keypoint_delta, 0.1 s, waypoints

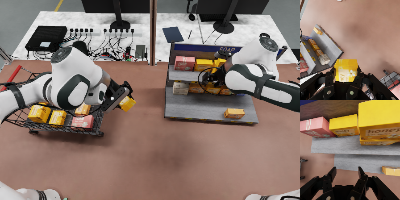R 311 705 548, -23 94 26, 97 24 -2, 68. L -104 653 402, 41 91 10, -74 39 -55, 58. Camera 1011, 0 84 54, 100 0 0

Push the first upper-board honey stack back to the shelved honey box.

R478497505475489480479507485 L529502501536482532480509478
